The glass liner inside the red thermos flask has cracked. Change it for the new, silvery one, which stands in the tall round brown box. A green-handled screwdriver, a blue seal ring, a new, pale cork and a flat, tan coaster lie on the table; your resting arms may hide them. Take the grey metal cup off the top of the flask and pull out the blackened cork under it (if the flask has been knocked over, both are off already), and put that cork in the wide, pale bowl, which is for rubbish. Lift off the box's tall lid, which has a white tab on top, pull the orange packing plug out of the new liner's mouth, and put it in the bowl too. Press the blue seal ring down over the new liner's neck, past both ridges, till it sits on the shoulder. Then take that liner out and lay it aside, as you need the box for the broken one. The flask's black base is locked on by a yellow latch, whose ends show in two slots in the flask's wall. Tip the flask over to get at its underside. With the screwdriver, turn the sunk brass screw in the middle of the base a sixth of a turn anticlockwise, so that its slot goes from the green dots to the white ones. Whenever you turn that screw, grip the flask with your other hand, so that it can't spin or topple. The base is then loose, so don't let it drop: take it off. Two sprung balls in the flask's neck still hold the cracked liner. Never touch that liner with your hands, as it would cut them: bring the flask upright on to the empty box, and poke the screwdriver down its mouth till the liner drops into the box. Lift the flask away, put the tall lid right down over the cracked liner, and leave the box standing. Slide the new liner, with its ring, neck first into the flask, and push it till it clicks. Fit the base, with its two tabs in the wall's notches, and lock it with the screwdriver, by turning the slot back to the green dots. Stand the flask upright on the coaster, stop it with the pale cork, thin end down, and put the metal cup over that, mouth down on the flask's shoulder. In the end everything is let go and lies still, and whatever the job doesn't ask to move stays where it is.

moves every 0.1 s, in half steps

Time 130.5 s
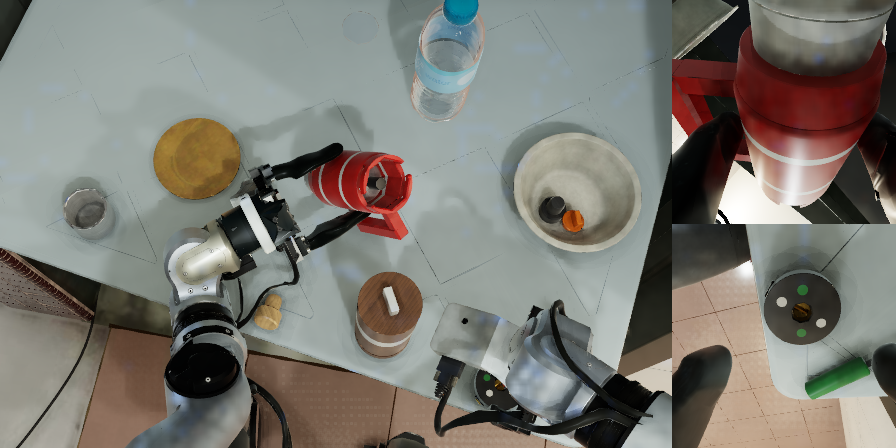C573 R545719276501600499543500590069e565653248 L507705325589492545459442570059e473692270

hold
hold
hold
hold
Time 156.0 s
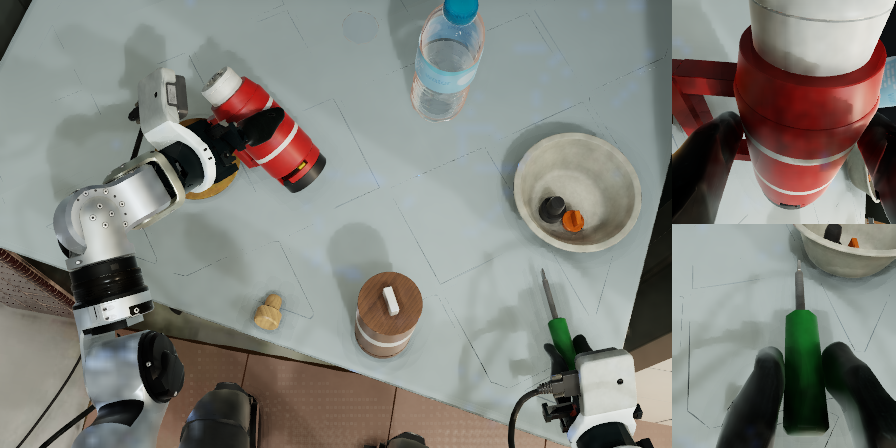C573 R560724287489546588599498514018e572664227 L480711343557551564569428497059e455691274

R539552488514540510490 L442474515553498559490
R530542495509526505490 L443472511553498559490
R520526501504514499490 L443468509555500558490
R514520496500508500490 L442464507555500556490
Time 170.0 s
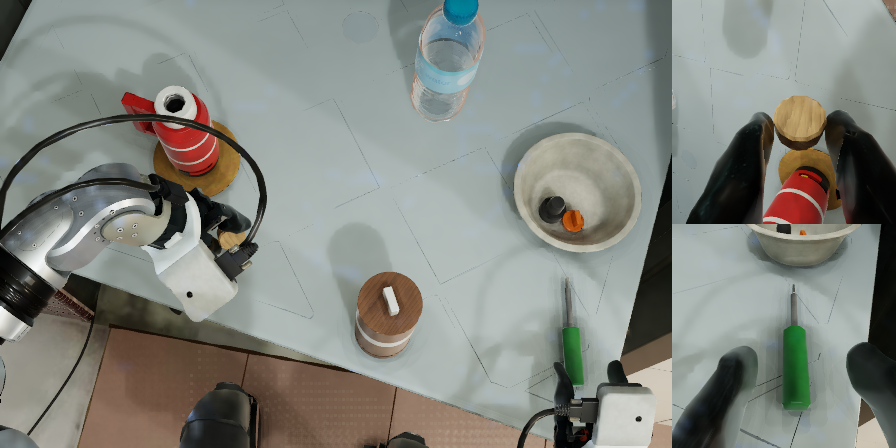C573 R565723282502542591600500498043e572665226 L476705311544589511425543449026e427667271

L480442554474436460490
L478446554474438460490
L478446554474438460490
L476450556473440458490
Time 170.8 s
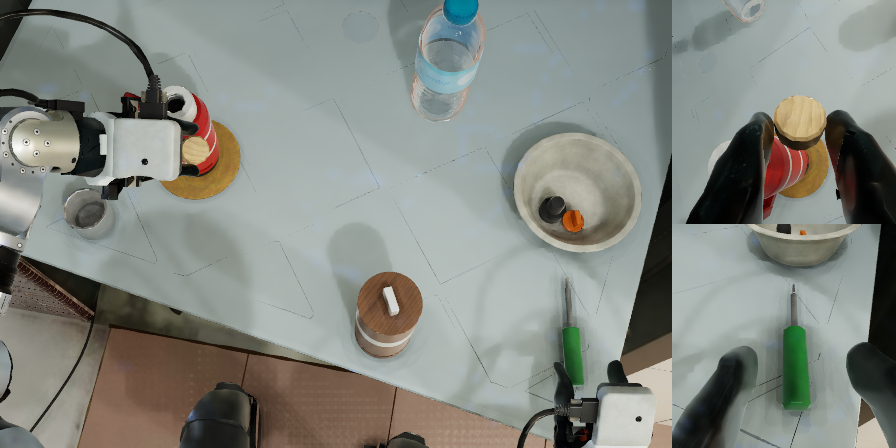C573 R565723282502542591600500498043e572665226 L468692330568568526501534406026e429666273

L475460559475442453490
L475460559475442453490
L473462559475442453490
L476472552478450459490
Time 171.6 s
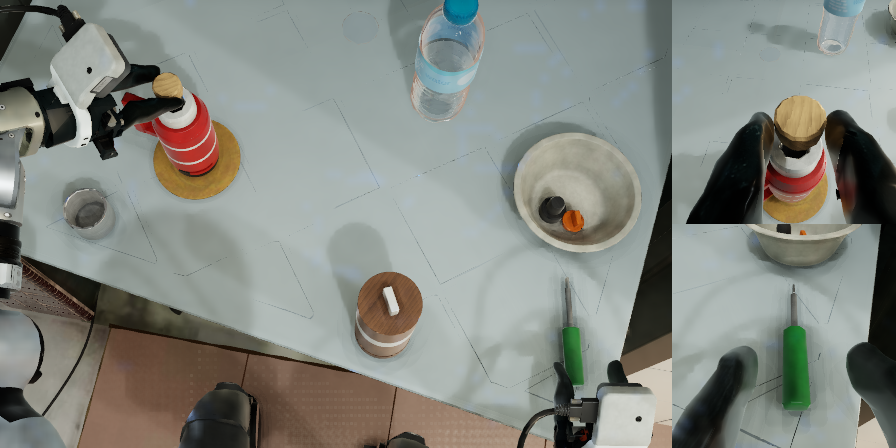C573 R565723282502542591600500498043e572665226 L462689343572551547554502416026e433667276

L501496504
L505490503
L502492502
L502492502
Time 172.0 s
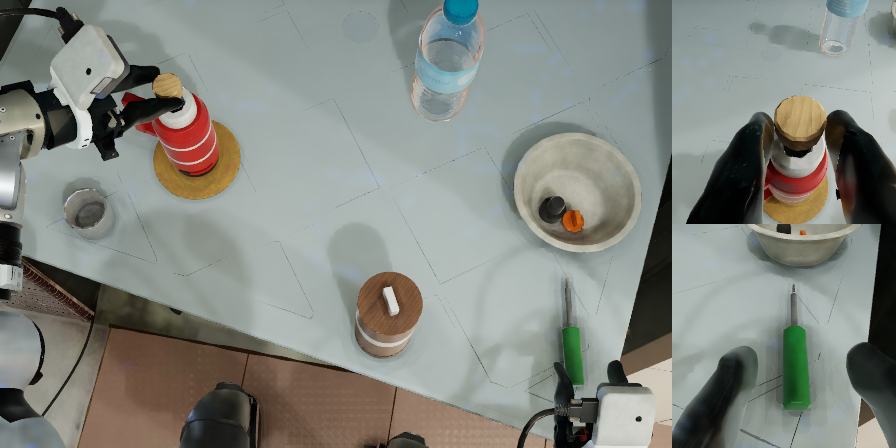C573 R565723282502542591600500498043e572665226 L462689344572550548555501416026e433668276

L502490502
L500492502
L500494502
L498496500
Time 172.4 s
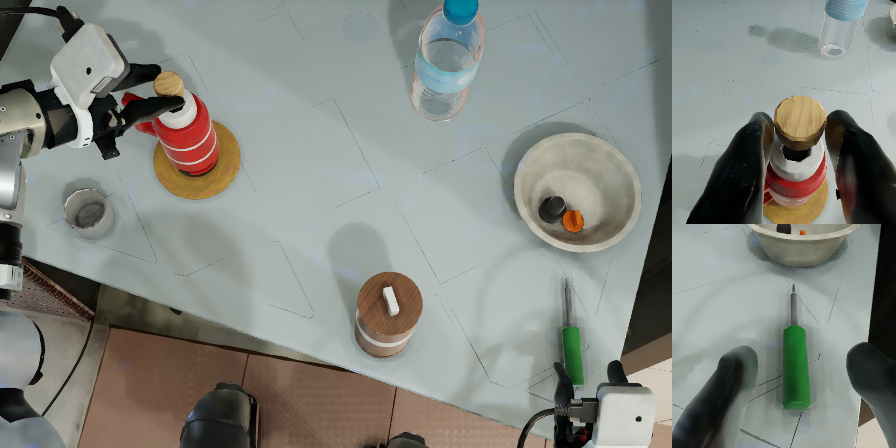C573 R565723282502542591600500498043e572665226 L462689344573549548554502416026e433668276

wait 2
L498504500500500502490
L498510500
L498518500
L498526500
L500528500
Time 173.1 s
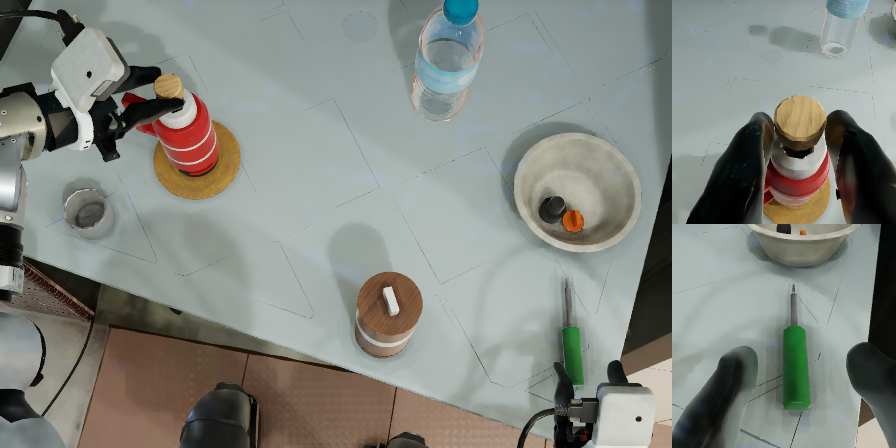C573 R565723282502542591600500498043e572665226 L462690344573549548554502416026e433668276

L500528500
L498526500
L498524498
L498520498
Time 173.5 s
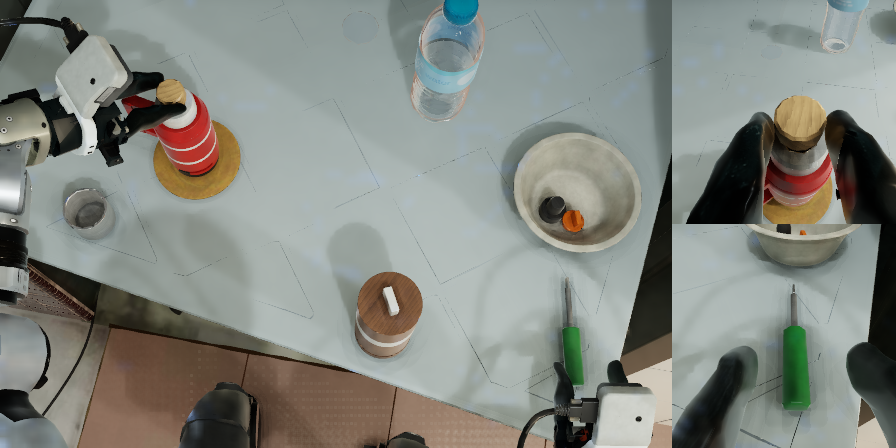C573 R565723282502542591600500498043e572665226 L462694344573548548555502416026e434670276

L500516498
L502510500
L502510500
L502508500
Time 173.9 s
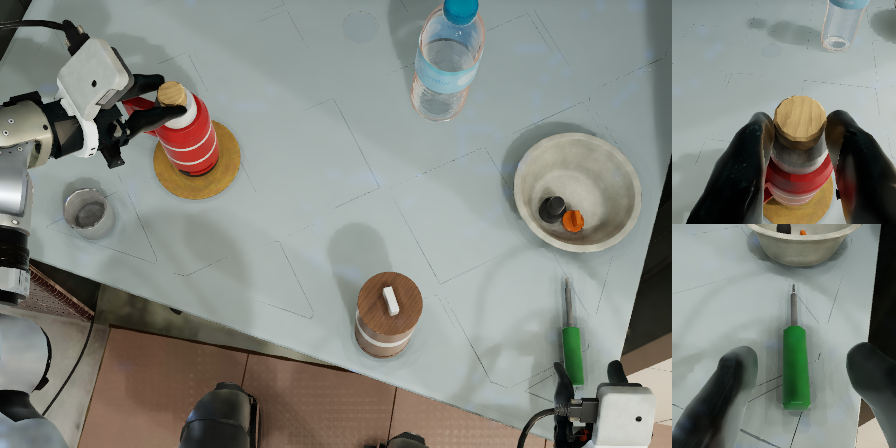C573 R565723282502542591600500498043e572665226 L462694344573548549554502416026e434670276

L500508498
L500508498
L500506498
hold
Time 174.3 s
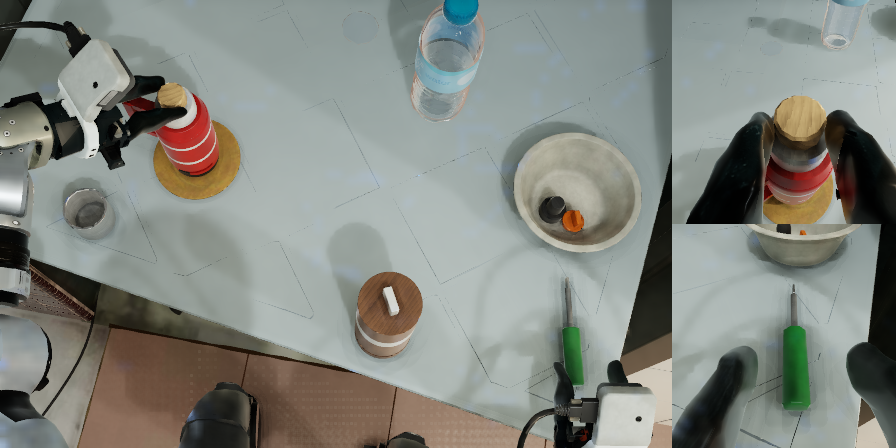C573 R565723282502542591600500498043e572665226 L462695344573549548554502416026e434671276

hold
hold
hold
L500502500498500500520
L500502500498500502520
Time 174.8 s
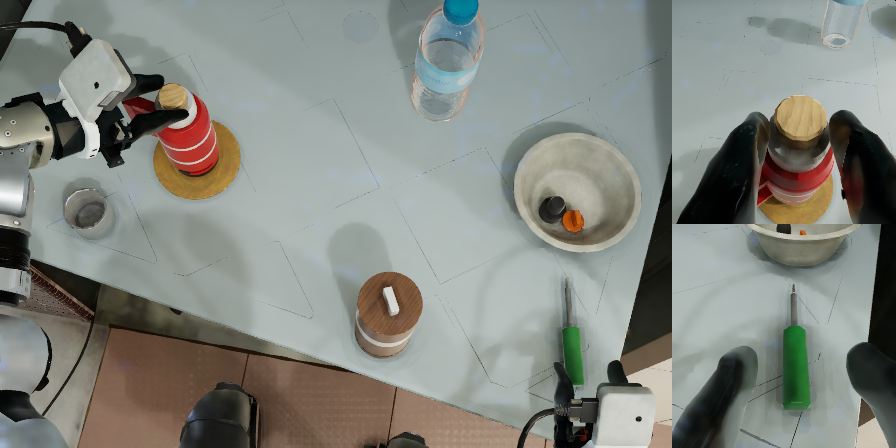C573 R565723282502542591600500498043e572665226 L462695344572549548554502416037e434671276

L498502500498500500514
hold
hold
hold
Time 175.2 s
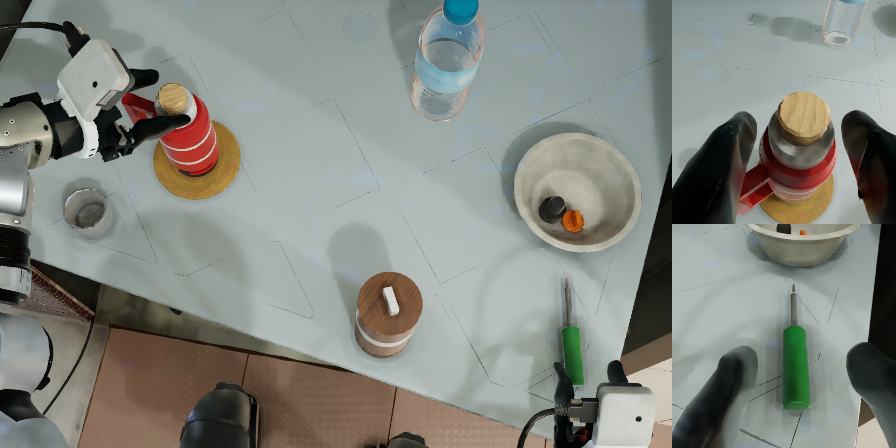C573 R565723282502542591600500498043e572665226 L461695344572550548555502416045e433670275

hold
L484482488
L466466477
L451484457503496495508
L447506445507490491508
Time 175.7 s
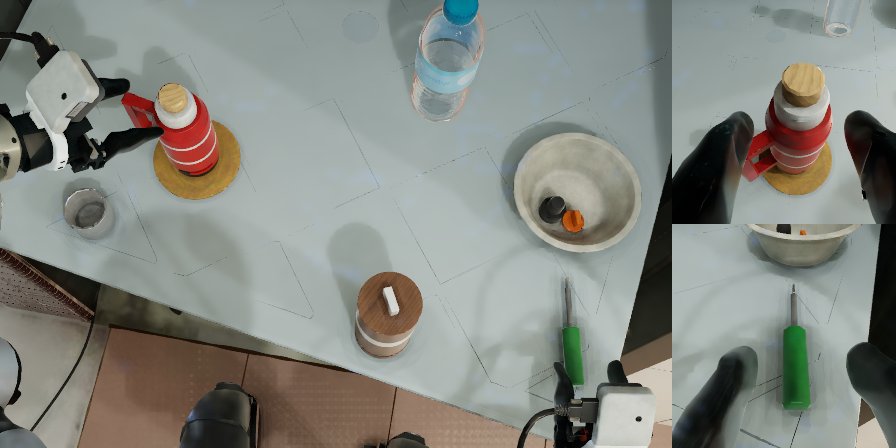C573 R565723282502542591600500498043e572665226 L453695339570552550557502418050e427671270

L448534437510482486515
L456538440516480483512
L457544442519470481513
L451540447524462482508
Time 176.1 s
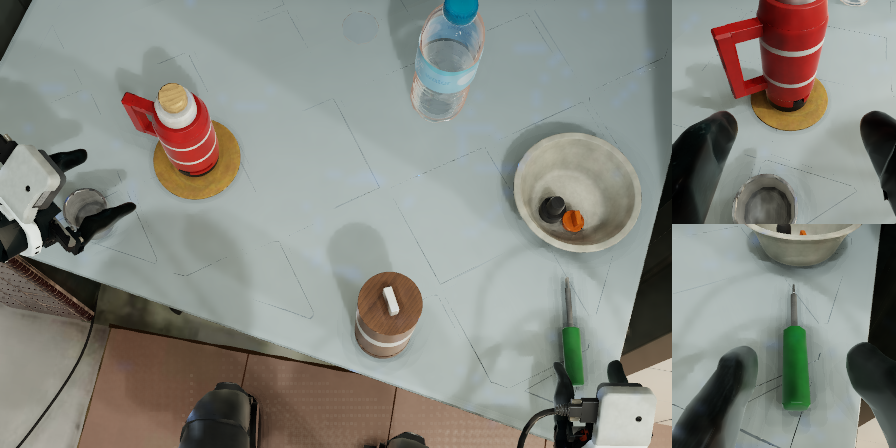C573 R565723282502542591600500498043e572665226 L443709325564546561569500428067e416677252

L446540450522454485505
L442538454522448486500
L447538460519450489500
L452534463515452492500
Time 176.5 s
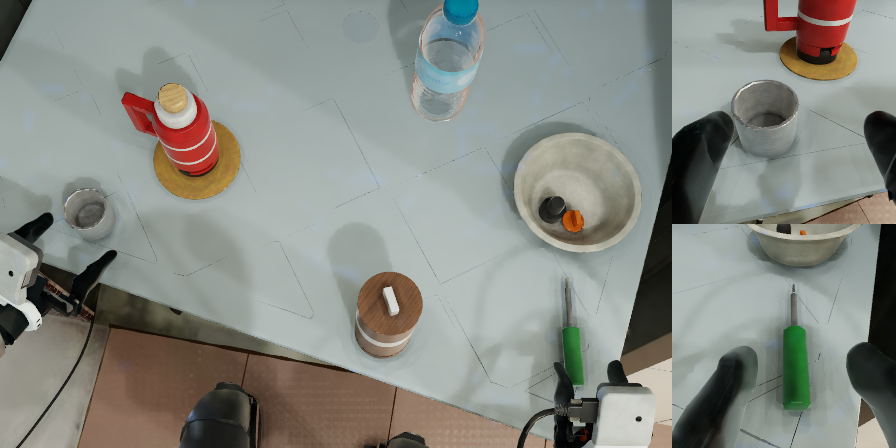C573 R565723282502542591600500498043e572665226 L434720315545536581587499452069e414682238

L462520475512466496500
L471516480508478499500
L480506491504488501500
L485504492500492502500
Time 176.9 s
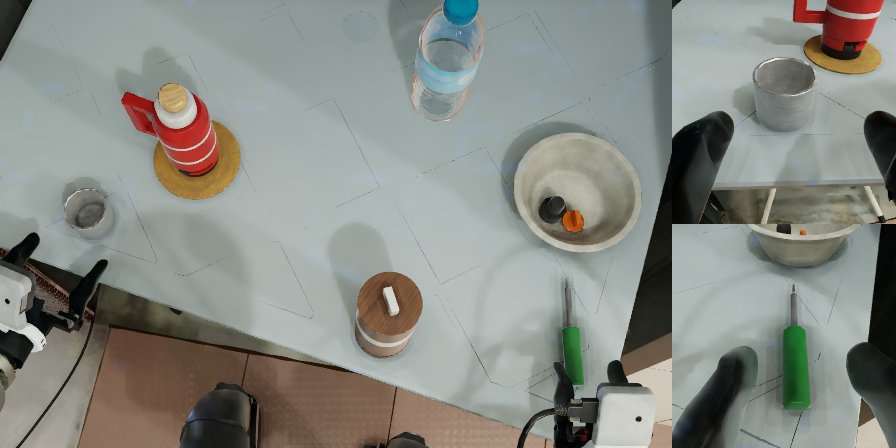C573 R565723282502542591600500498043e572665226 L430722313536531588593499463069e415685233

L489502496
L491502495
L491502495
L491502495
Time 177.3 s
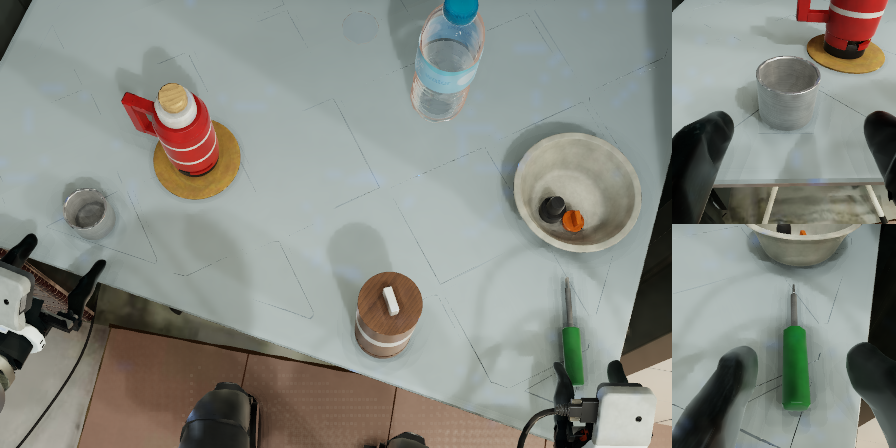C573 R565723282502542591600500498043e572665226 L430723312535532588593499464069e415685233

L493502495
L495500497
hold
hold
